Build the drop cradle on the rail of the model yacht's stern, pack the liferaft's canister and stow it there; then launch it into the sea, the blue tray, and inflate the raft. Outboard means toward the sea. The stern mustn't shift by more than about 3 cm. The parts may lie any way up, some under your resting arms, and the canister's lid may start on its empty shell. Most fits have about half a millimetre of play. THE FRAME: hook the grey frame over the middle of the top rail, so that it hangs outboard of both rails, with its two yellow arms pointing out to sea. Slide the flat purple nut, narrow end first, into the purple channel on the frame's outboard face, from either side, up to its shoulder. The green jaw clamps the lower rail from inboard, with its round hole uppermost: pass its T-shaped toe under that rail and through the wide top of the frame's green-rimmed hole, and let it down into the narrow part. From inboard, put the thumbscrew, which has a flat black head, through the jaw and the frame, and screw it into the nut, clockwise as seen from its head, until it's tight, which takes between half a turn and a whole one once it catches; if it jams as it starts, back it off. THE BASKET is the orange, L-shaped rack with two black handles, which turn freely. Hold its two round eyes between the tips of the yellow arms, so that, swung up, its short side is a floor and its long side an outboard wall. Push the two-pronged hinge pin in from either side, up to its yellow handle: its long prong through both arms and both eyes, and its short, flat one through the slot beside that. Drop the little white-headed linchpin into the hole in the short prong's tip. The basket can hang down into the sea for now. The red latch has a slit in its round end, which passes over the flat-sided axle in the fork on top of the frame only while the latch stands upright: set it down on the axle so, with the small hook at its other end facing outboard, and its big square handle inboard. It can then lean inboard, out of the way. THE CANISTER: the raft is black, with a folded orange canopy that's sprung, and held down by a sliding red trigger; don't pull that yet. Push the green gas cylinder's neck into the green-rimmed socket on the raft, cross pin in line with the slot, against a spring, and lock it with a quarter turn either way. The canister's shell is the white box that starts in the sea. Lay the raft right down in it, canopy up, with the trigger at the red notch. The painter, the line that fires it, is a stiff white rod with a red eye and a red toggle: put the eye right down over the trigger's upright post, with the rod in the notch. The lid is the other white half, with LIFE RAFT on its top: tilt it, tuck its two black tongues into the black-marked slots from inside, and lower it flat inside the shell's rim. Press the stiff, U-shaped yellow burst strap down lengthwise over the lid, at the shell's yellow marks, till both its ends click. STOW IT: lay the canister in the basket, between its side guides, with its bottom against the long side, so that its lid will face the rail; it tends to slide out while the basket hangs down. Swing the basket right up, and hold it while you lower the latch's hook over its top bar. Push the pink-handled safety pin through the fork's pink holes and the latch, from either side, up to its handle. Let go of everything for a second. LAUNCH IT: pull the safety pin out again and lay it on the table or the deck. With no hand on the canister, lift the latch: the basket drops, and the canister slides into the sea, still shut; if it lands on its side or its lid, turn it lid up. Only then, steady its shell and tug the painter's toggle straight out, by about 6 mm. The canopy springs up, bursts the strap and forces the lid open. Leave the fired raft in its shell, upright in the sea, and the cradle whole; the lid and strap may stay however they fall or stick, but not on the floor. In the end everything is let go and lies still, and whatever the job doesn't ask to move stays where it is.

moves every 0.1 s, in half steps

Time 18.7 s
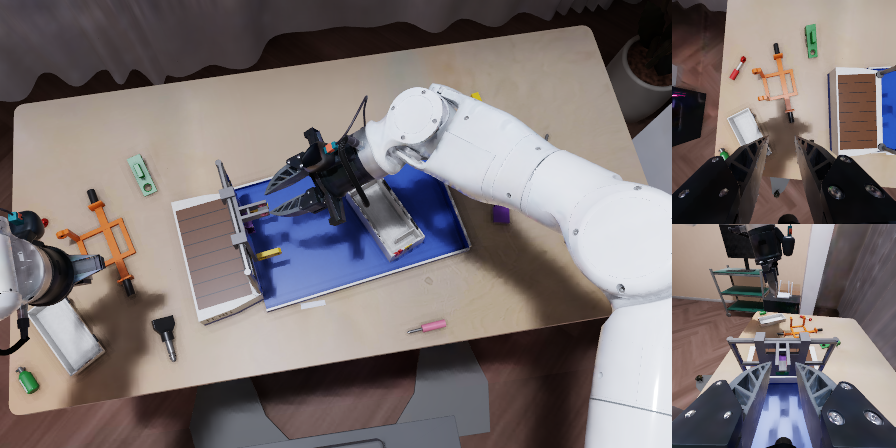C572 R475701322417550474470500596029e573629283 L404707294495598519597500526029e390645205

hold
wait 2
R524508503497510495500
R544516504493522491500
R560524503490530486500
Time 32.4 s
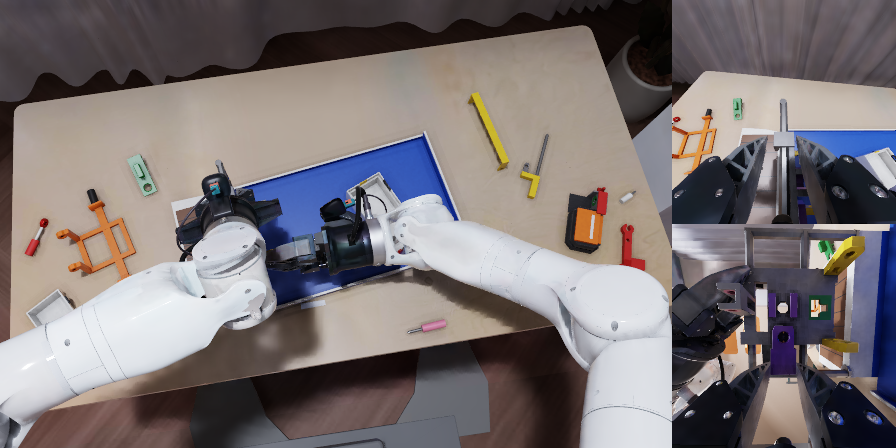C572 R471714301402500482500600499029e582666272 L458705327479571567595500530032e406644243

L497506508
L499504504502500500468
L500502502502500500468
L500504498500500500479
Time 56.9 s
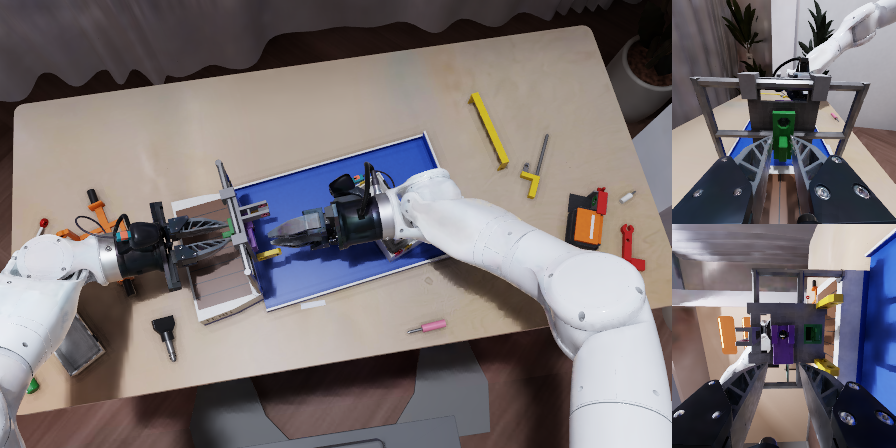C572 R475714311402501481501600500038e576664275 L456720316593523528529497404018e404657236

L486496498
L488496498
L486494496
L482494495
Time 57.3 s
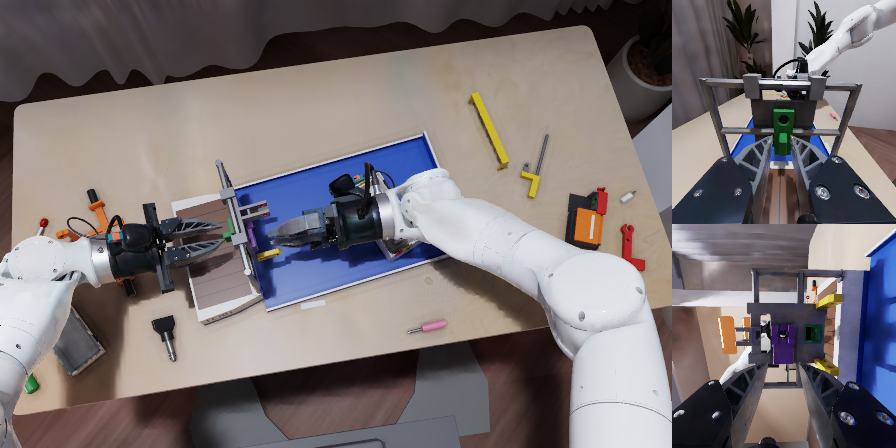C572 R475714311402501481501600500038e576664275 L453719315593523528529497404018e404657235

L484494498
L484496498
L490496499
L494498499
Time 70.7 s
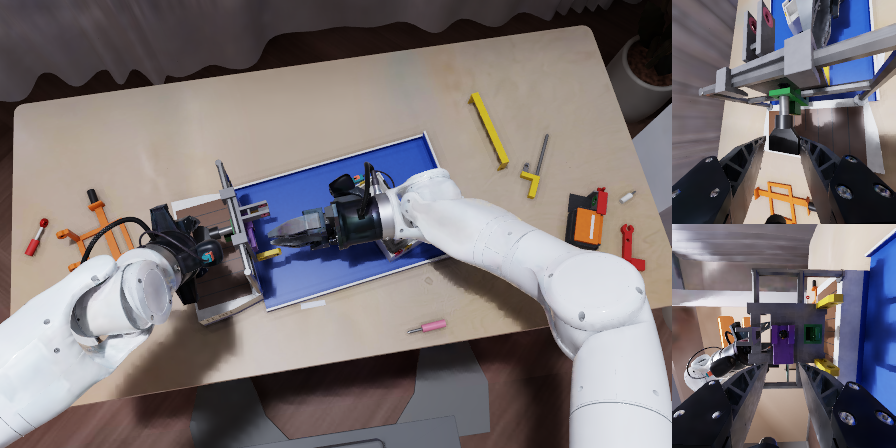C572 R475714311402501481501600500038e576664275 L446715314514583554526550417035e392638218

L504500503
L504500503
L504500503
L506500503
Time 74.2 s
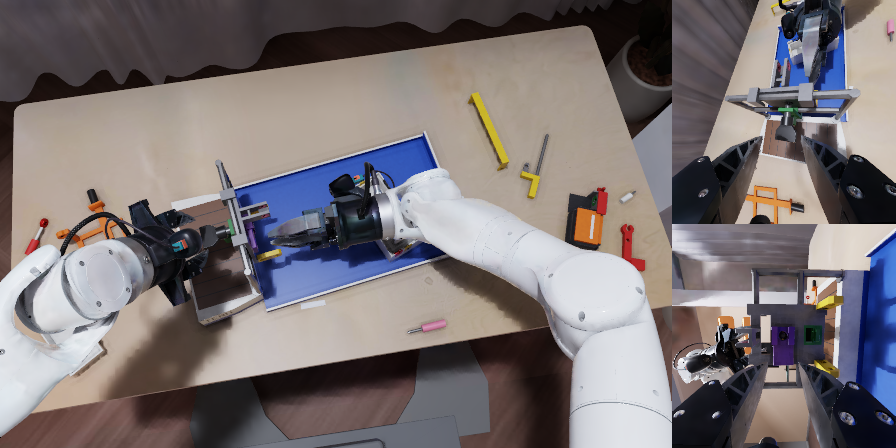C572 R475714311402501481501600500038e576664275 L448703310531582547540534415044e390635212

L486504498487490466500
L486512496483490465500
L486514496483490465500
L484514498484490467500
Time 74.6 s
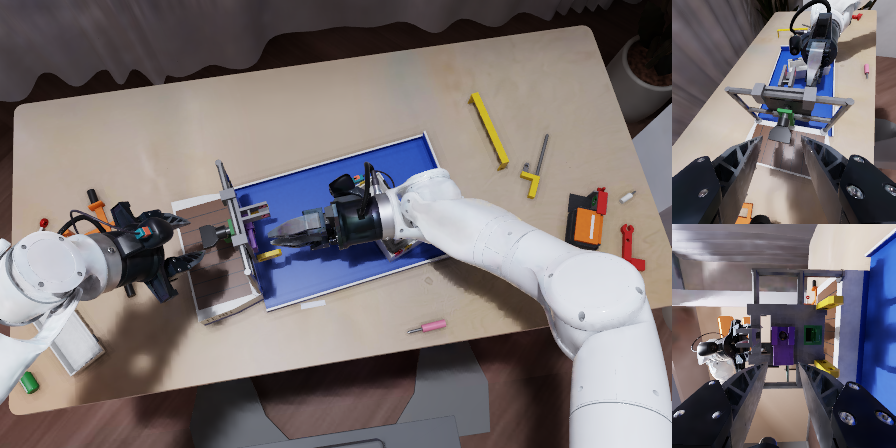C572 R475714311402501481501600500038e576664275 L446704309549577541551513415044e390636210

L484516496484490467500
L486518496485490465475
L486520496483492465475
L487522494483492465486
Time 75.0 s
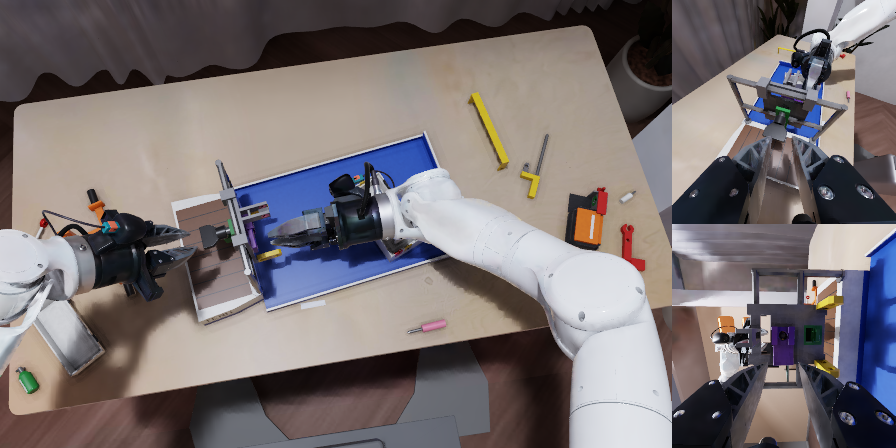C572 R475714311402501481501600500038e576664275 L445706308566566536556490418020e390638211

L486522496484490467500
L487524494483490467500
L488522496483492465500
L486522498485490465500e508534515
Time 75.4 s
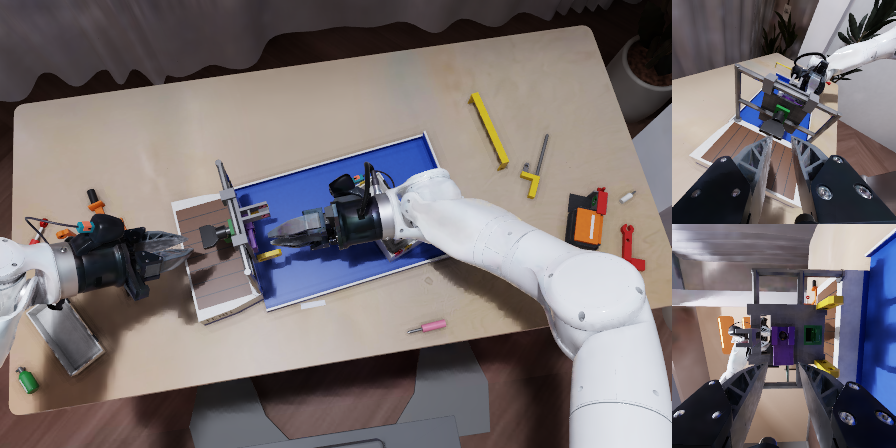C572 R475714311402501481501600500038e576664275 L443709307579551534555466423020e391642214

L486522496484490467500e510536516
L488520496483490465500
L490520501483492465500
L488522500484492467500
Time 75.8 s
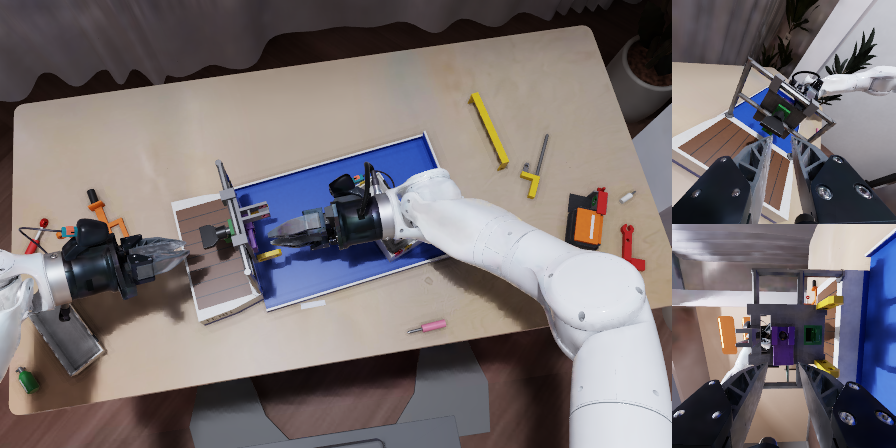C572 R475714311402501481501600500038e576664275 L442711307588533533547445431020e394649218

L490522501484490467500
L493522503483490467500
L497522506483492467500
L502516512487494476500
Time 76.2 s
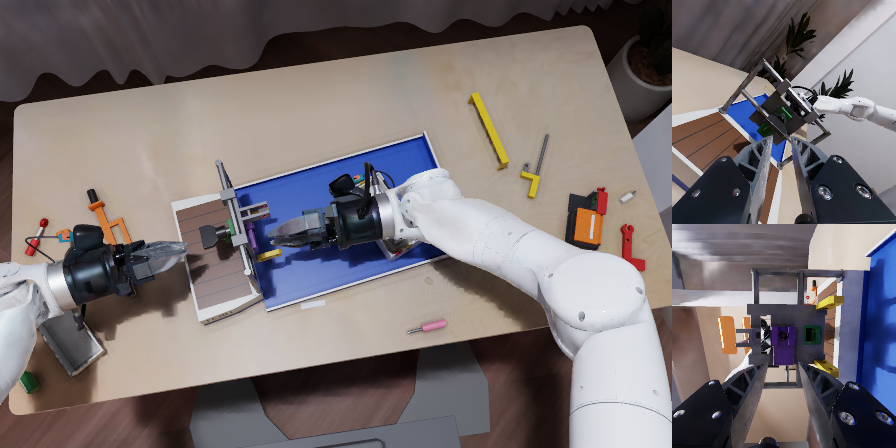C572 R475714311402501481501600500038e576664275 L442713308592516535535428440020e398656224

L506512515492494487500
L508504515495496491500
L506506511495498491500
L506506511495498491500
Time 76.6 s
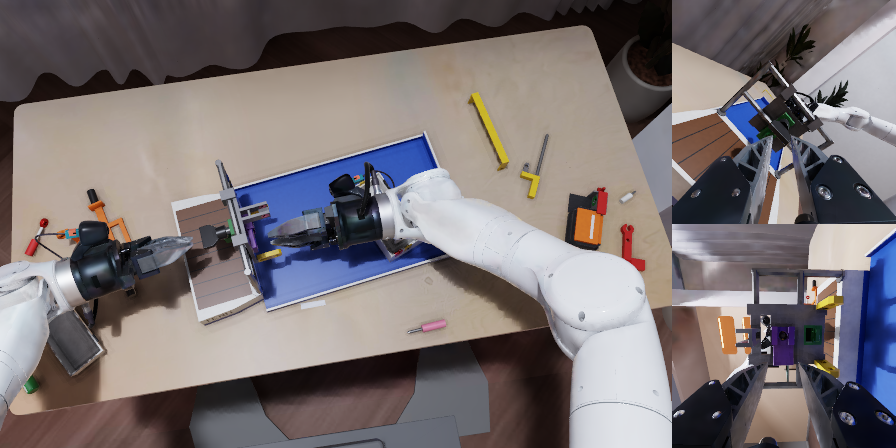C572 R475714311402501481501600500038e576664275 L443714311592510537531423444020e401660227

L506506511495496491500
L506504511497496492500
L503504505
L500504502
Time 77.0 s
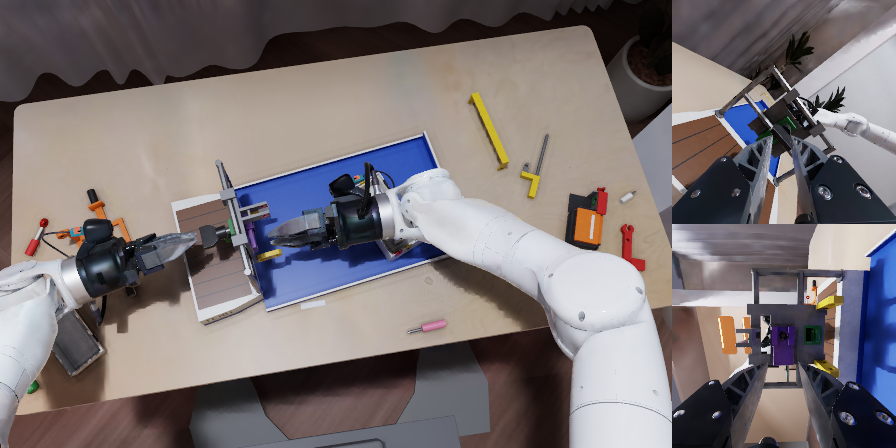C572 R475714311402501481501600500038e576664275 L444714312592507538528421445020e402662228

hold
hold
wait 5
L512500502498504498500
L520500505499506496500
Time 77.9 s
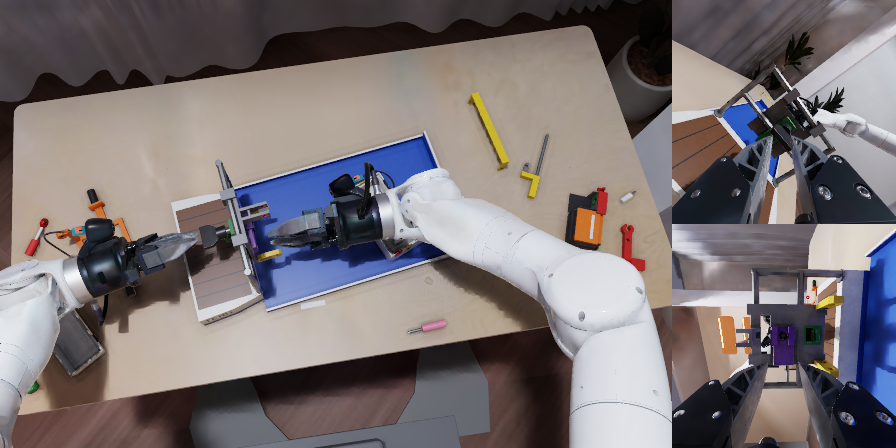C572 R475714311402501481501600500038e576664275 L446714312593505537526420446020e403662229

L518502505501506496500
L512500504500504498500
L512502504498504498500
L514500504498506498500
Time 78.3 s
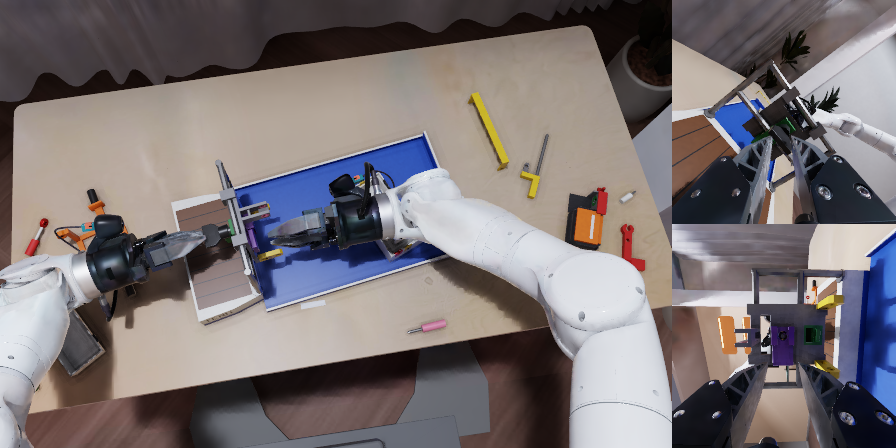C572 R475714311402501481501600500038e576664275 L448715313594503534522419445020e406664232

L513500506500506498500
L514498504
L518498505500504498500
L508498503500502498481
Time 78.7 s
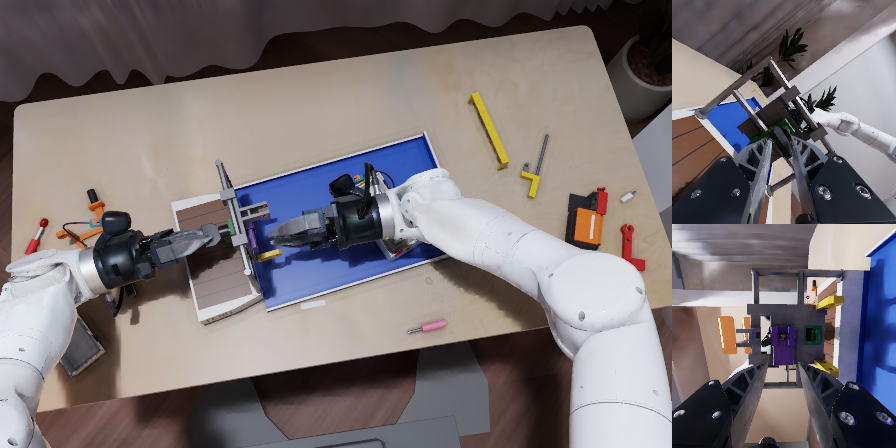C572 R475714311402501481501600500038e576664275 L451715314595501532519419445014e408665234

L502500502500500500481
L498500500500500502491
L498500500500500500491
L498500502500500500491
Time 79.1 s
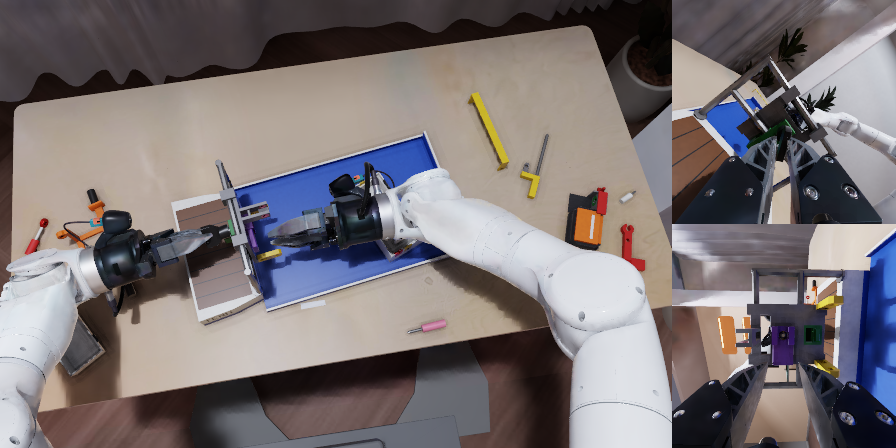C572 R475714311402501481501600500038e576664275 L451714314595501532519419445010e408665235

hold
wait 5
L502500500
L506500501
L508500501
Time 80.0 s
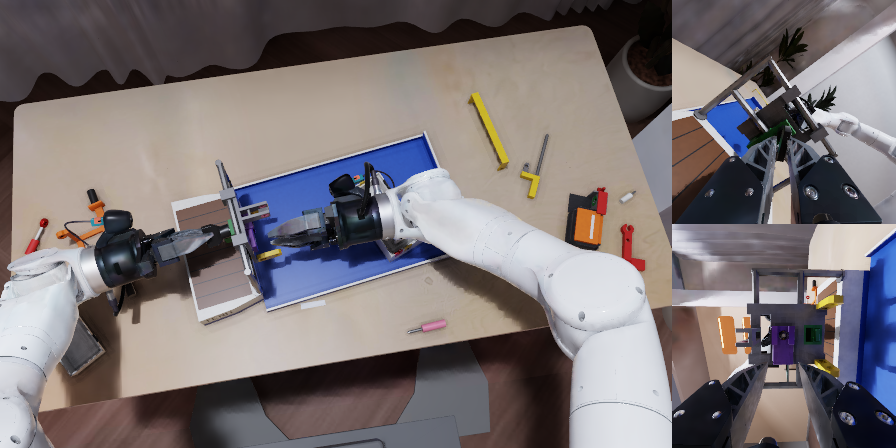C572 R475714311402501481501600500038e576664275 L451715314595501532519419445009e408665235

L506500503
L504500503516500504492
L506500501531500511492
L506498501535502511492
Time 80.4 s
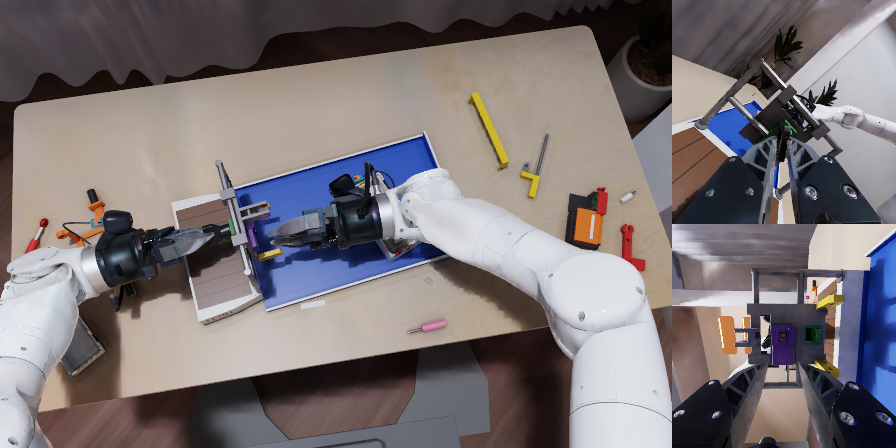C572 R475714311402501481501600500038e576664275 L451715314595502532523426436009e408665235

L506498501535502511492
L506500501535502509492
L506500499535500509492
L506500499533500509492
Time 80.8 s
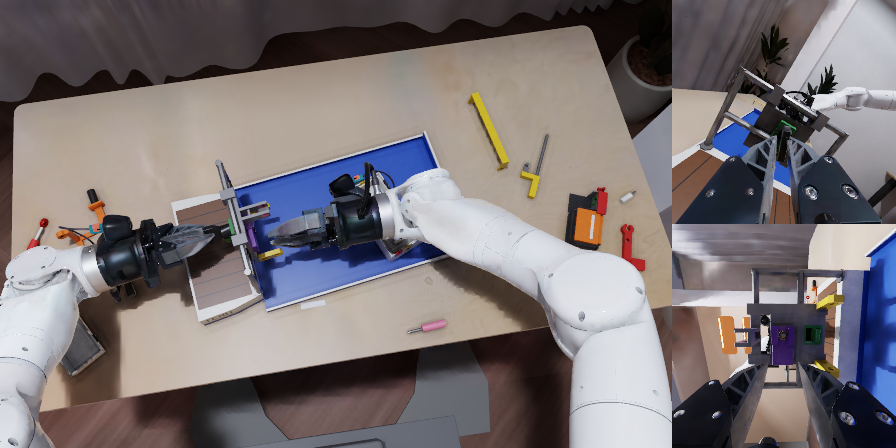C572 R475714311402501481501600500038e576664275 L451715315595502532528450418009e408666234

L506500499533502511492
L506500499535502511492
L506500499535500509492e501512492
L506500499533502509492e503514492
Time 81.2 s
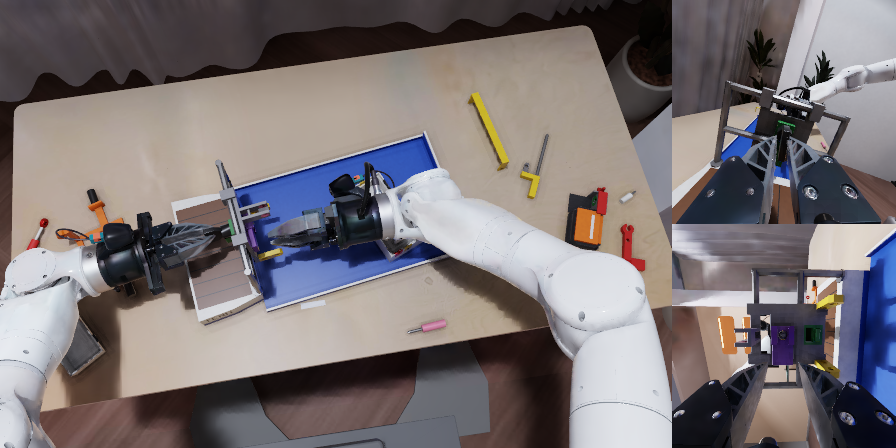C572 R475714311402501481501600500038e576664275 L451715314595502531531475408009e408667234

L506498501535502509492
L506498501535502509492
L506500501535502509492
L506500501535502509492
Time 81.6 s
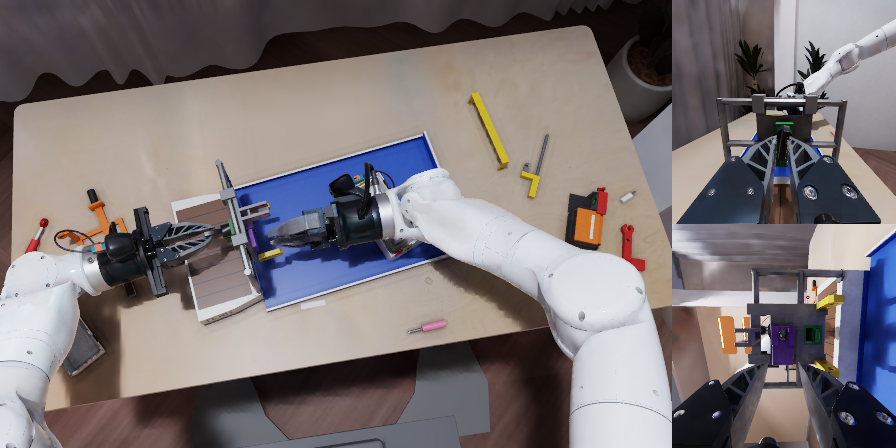C572 R475714311402501481501600500038e576664275 L451715315595502531531502405009e409668234

L506500501535502507492
L506500499520502503492
L506500499
L506500499
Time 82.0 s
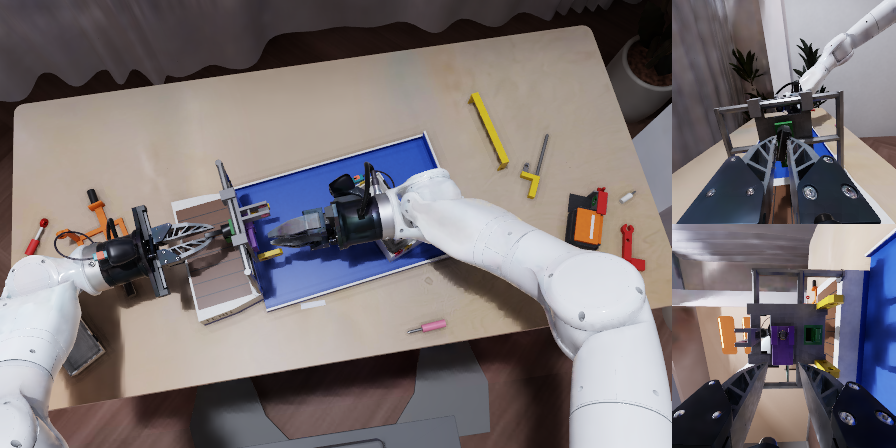C572 R475714311402501481501600500038e576664275 L451715315595501530530514406009e409668234

L506500499
L506500499
L506500499
L504500499
L504500499
L504500499
L504500499
L504500499
L504500499
L504500499
L504500499502498514506
L502500498506496531500
L505494497516498533500
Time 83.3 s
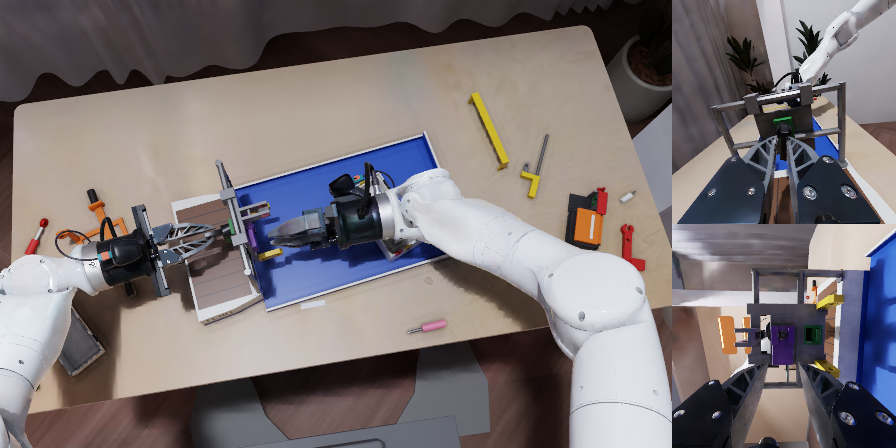C572 R475714311402501481501600500038e576664275 L451716315593513533530522407008e404663230

L504494499522498527500
L504494499525496524500
L502494498527494524500
L502494498527494522500e480490459
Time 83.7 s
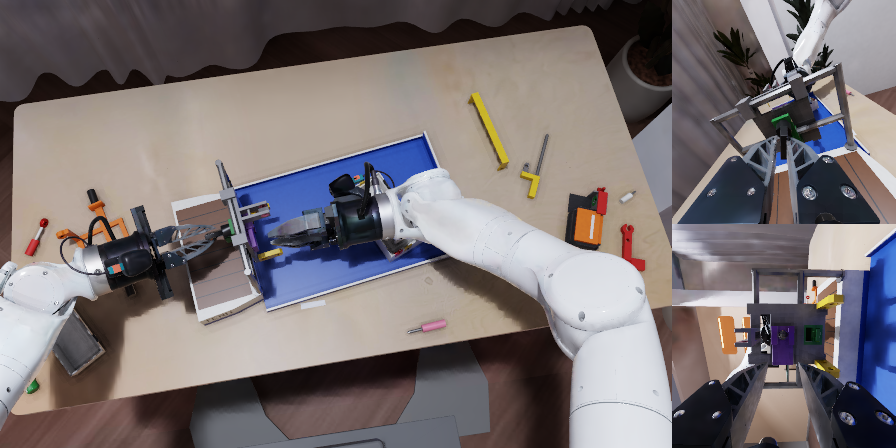C572 R475714311402501481501600500038e576664275 L452716315588525540527544414008e398657223

L502494498529496520500e484498459
L502496498530494516500
L502496498530494516500
L502498498532496515500
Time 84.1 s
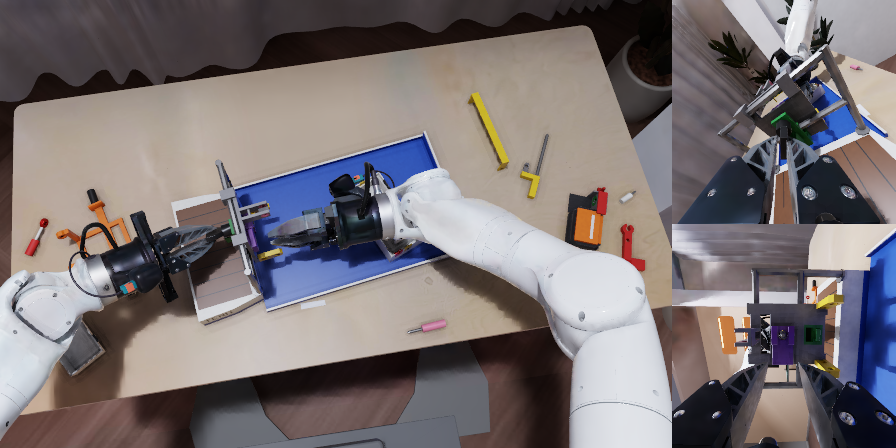C572 R475714311402501481501600500038e576664275 L452715315583526549522566428008e395656216

L502498498534496513500
L503498496533498511500
L501498496533498511500
L500498498535502509500
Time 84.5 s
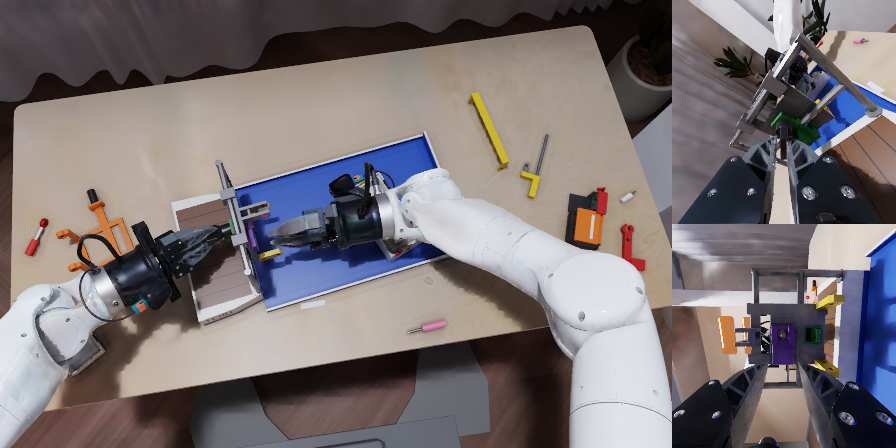C572 R475714311402501481501600500038e576664275 L452715316580522556517582445008e395657213

L502498498535504507500
L500500498533504507500
L500500498533504507500
L500500500535504507500
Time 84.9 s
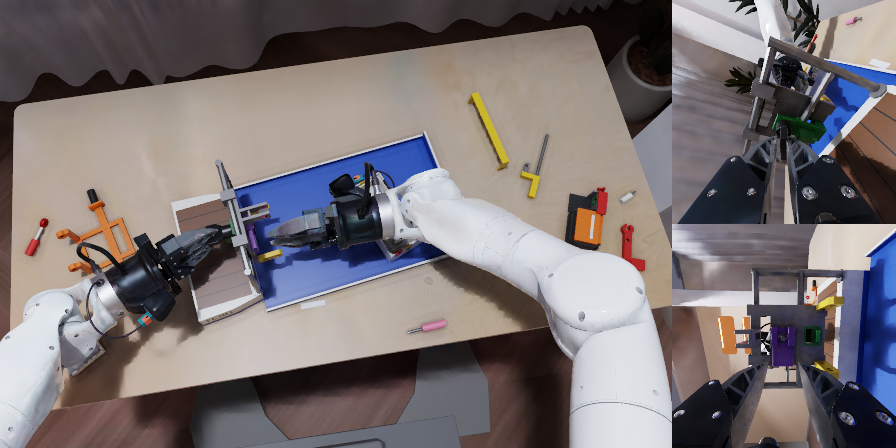C572 R475714311402501481501600500038e576664275 L452715315581510558508595471008e397662213

L500500500535506509500
L500500500533508509500
L500500500533508507500
L500500500533508509500
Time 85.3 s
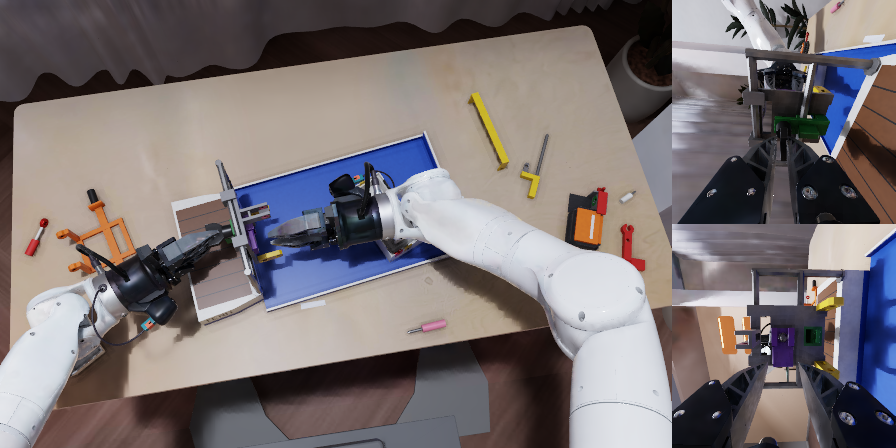C572 R475714311402501481501600500038e576664275 L452714315584502555502600493008e400666215

L500500500533510511500
L500500500533510513500
L498502500533508513500
L498502500533510513500
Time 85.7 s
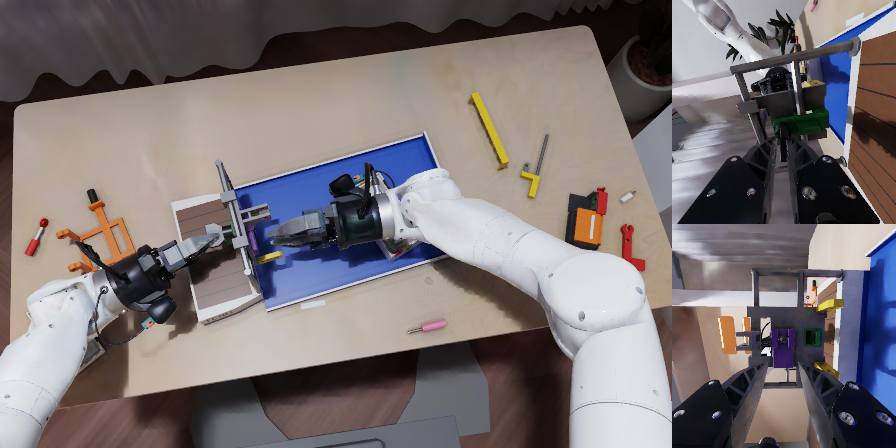C572 R475714311402501481501600500038e576664275 L453714315588496548493598521008e403669220

L498502500530510514500
L498502502530510516500
L498502500532510517500
L498504500532508519500
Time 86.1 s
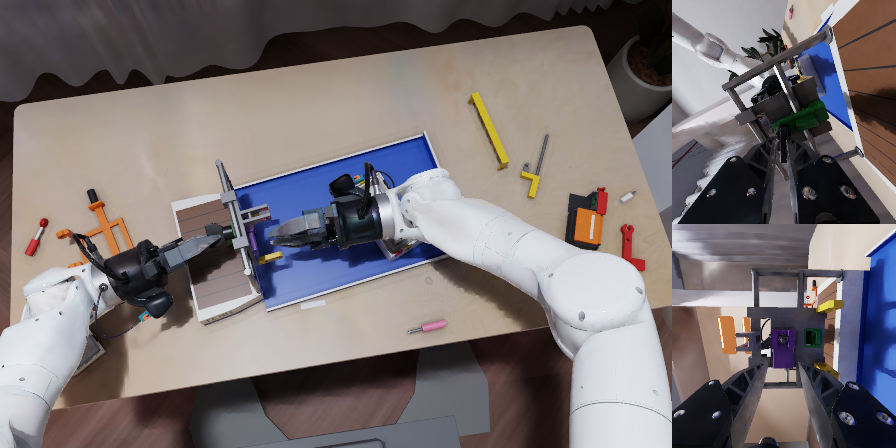C572 R475714311402501481501600500038e576664275 L453714315591495540485589544008e406670226

L498504500530508518500
L498504500530508518500
L498504502532508519500
L498504502532506517500
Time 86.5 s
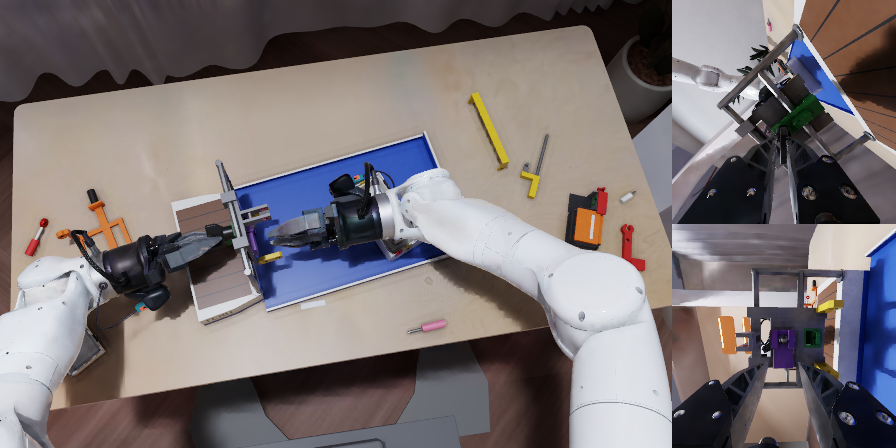C572 R475714311402501481501600500038e576664275 L453714314594498534478573564008e408670229

L498504502532504517500
L498504500532506519500
L498504500531506521500
L498504502529506520500
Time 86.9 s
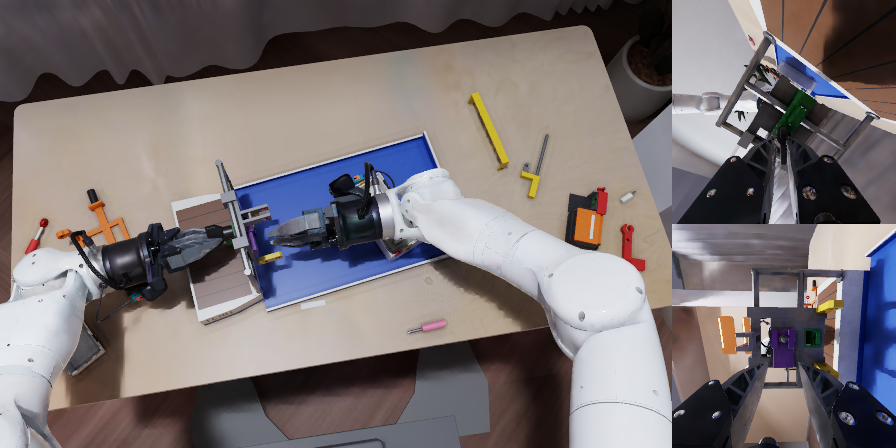C572 R475714311402501481501600500038e576664275 L453714314595503530473553581008e408669231

L498504502529506522500
L498504502529504522500
L498504502529502522500
L498504502529504524500
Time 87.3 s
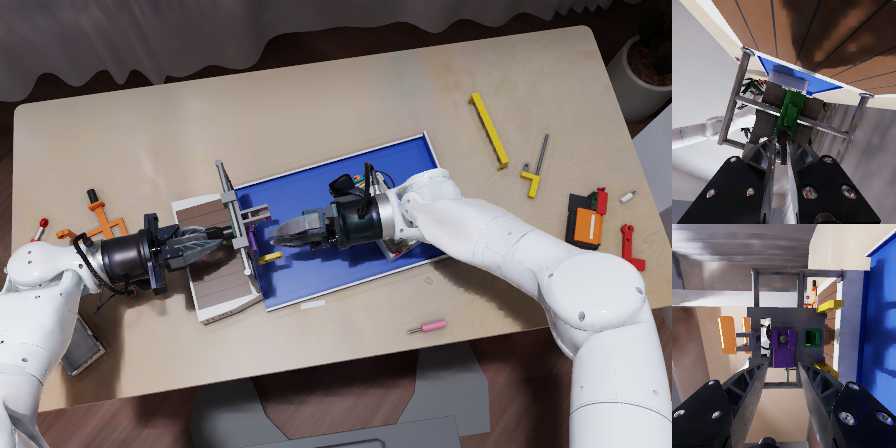C572 R475714311402501481501600500038e576664275 L453714314595511528470529591008e406666230

L497504504527504526500
L497504504527502526500
L495502503527502526500
L495502503527500526490
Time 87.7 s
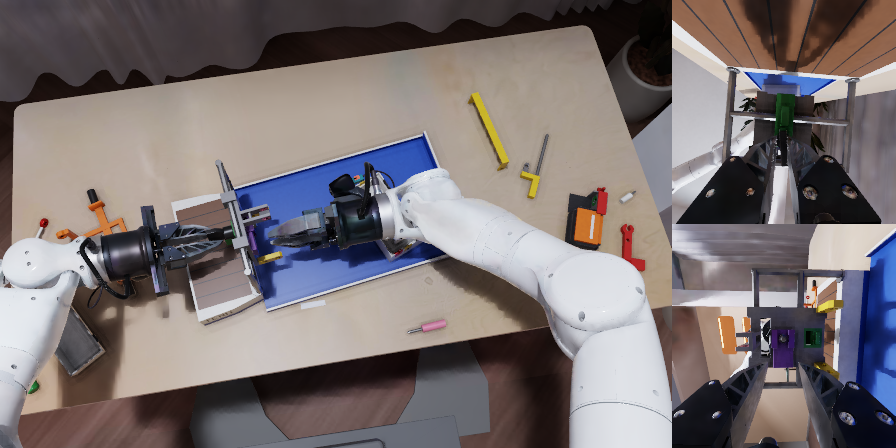C572 R475714311402501481501600500038e576664275 L454715314593523528470505595009e402662228

L495502503527500526492
L495502503529498522492
L495502505532498517492
L495502505534498513492e493506477
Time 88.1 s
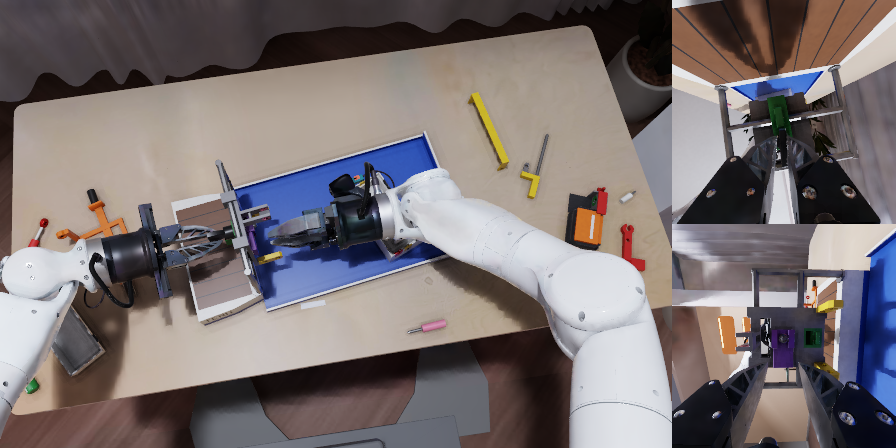C572 R475714311402501481501600500038e576664275 L454715314590529532472482594008e399659224

L495504505535498511492e495510477
L495504505535496509492
L495502505535496509491
L495502505533496511491
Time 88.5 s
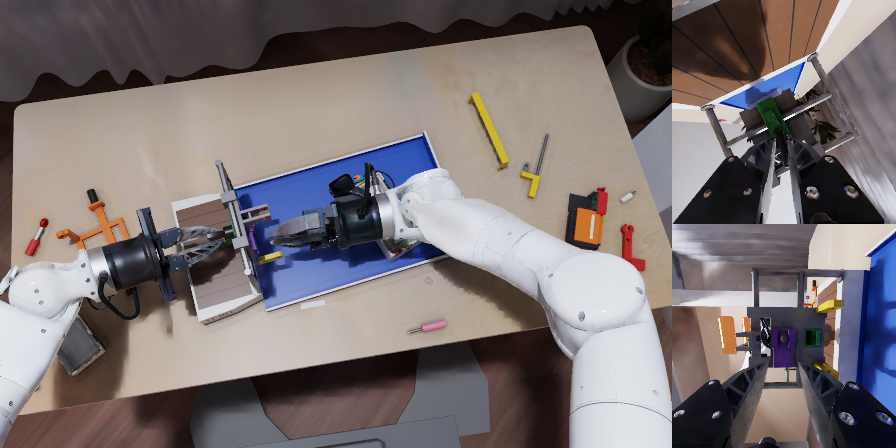C572 R475714311402501481501600500038e576664275 L454715315588526541475453584011e398660220

L495504505533496511490
L495504503517498507490
L495504503
L495504503
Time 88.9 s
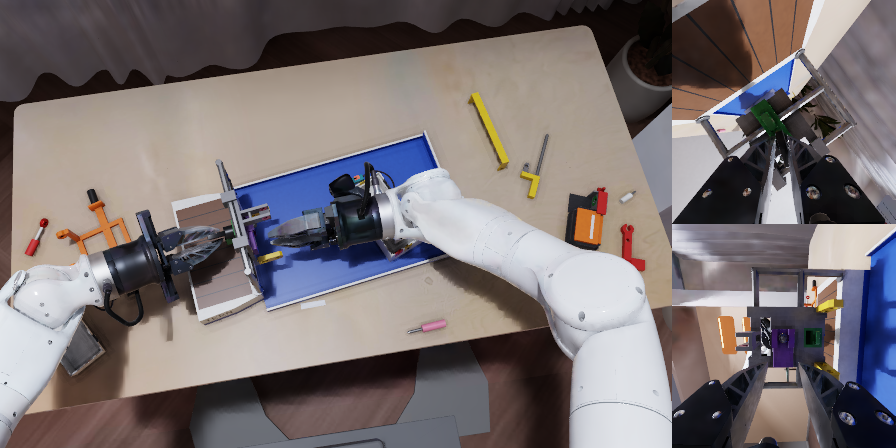C572 R475714311402501481501600500038e576664275 L454715315587524544476442578011e397660218

L495504503
L495504503
L495504503
L495504503
L495504503
L495504503
L495504503
L495504503
L495504503
L495504503
L495504503500498500514
L495504503500498500513
L493504503500498502510
L492502501
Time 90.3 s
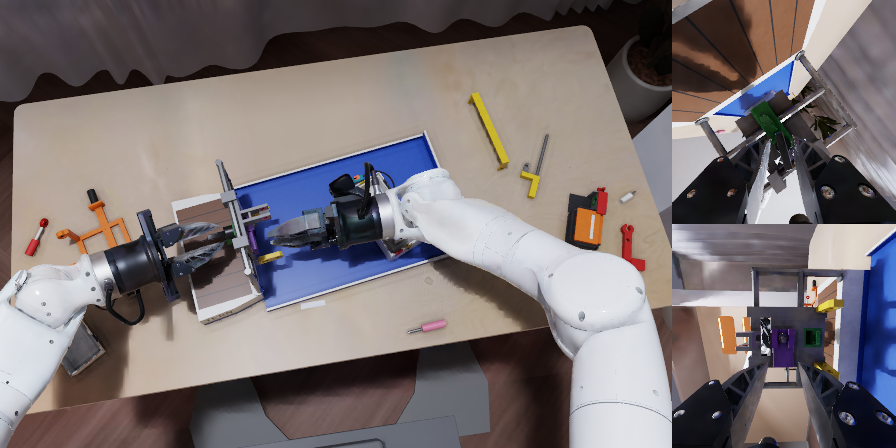C572 R475714311402501481501600500038e576664275 L454715315586524544476443578023e398660218

L494500499
hold
hold
L489496494
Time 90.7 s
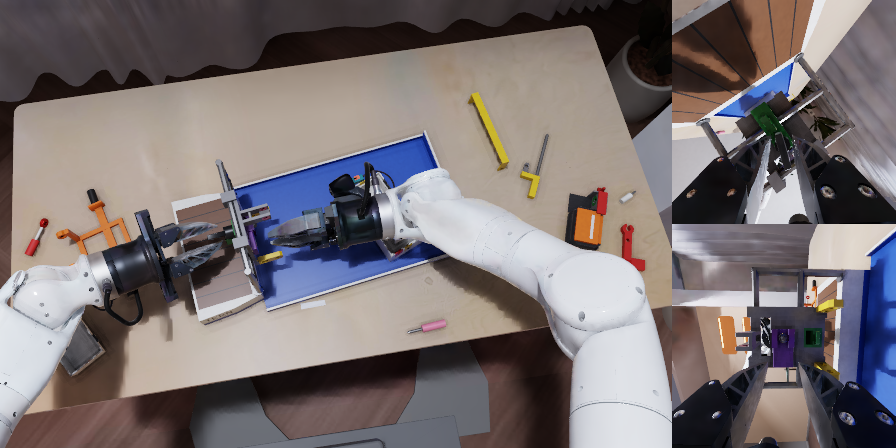C572 R475714311402501481501600500038e576664275 L453715315586524544476442578023e397660218

L481494491
L479496489
L489498494
L491500495
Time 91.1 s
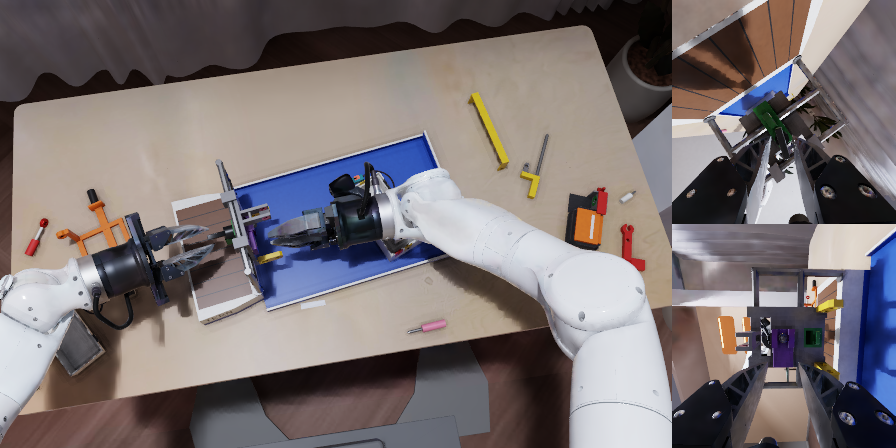C572 R475714311402501481501600500038e576664275 L450714313586524544476442578023e396659216

L489498494
L485498492
L485498494e500508488
L485498492e500510486
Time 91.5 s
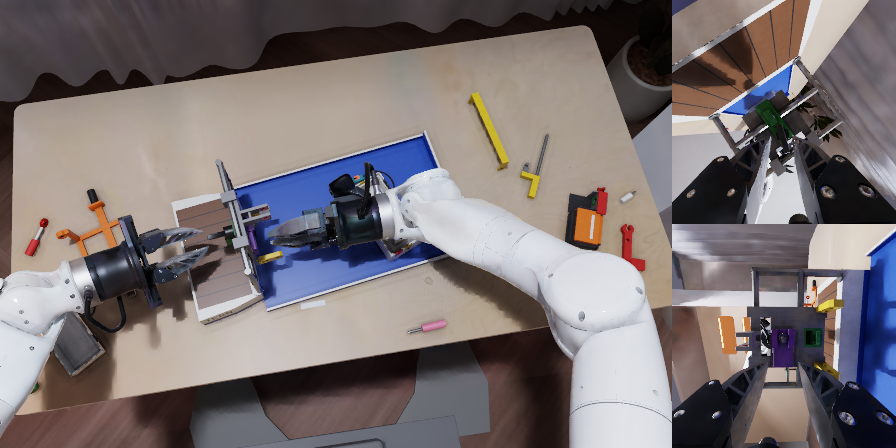C572 R475714311402501481501600500038e576664275 L448713312586524544477442578023e396659215

L490500497
L496502499
hold
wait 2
L504502501486500496495
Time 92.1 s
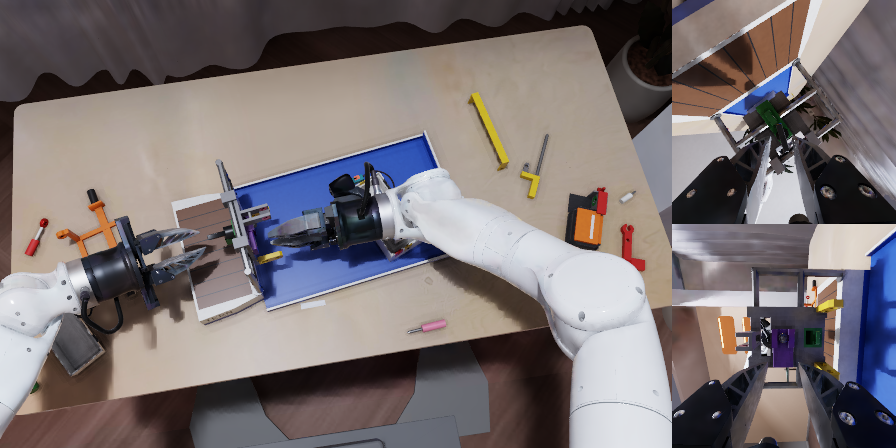C572 R475714311402501481501600500038e576664275 L447713312586525544476444579022e396660215

L508502501475500492495
L510502503473500490500
L508502503475500492500
L508504503473500492500
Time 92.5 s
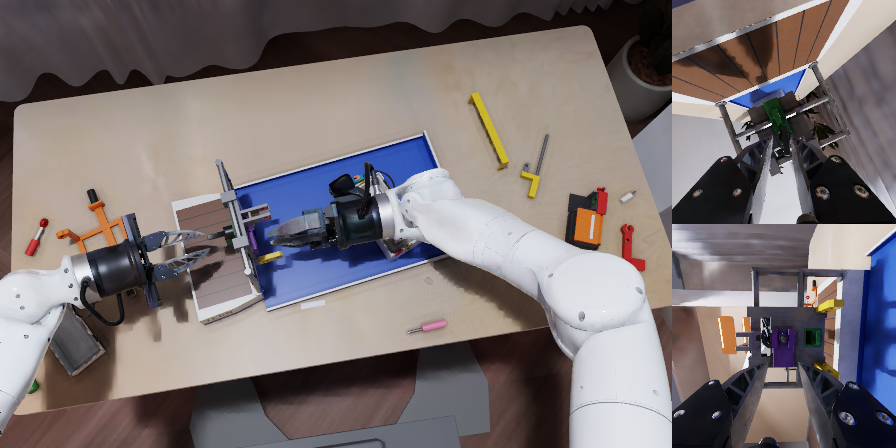C572 R475714311402501481501600500038e576664275 L449714312588527539473462589019e397660217

L509500505473500492500
L511504506484500496500
L511502508
L513504506
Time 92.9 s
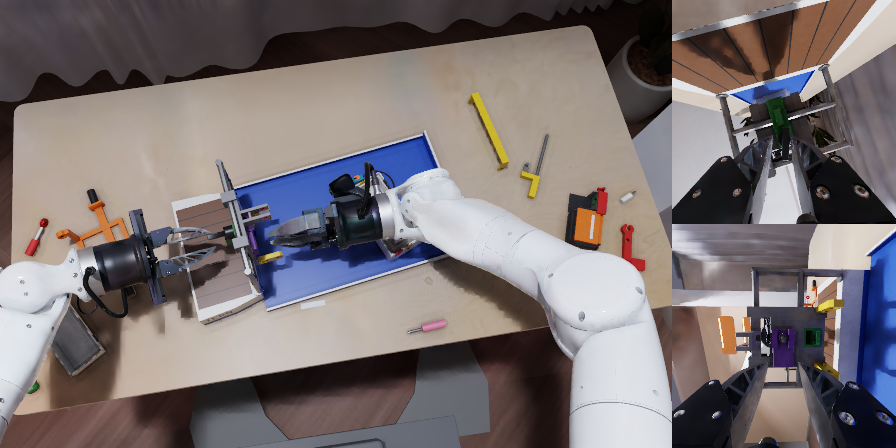C572 R475714311402501481501600500038e576664275 L451714313589528536472472592019e398661219

L513504506
L512502504
L510502503500500500495
L512502504500500500495
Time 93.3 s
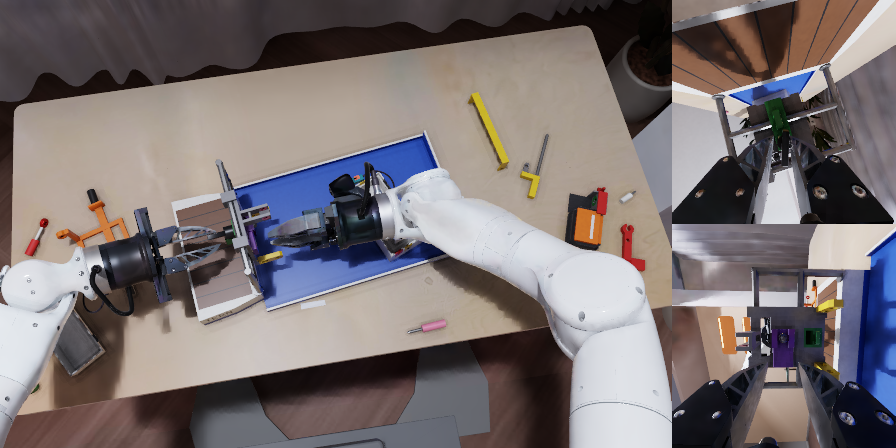C572 R475714311402501481501600500038e576664275 L453715314589528537471472591015e398661220

L510502503500502500483
L506500501500502500486
L502500498500502500493
L502500498500500500493
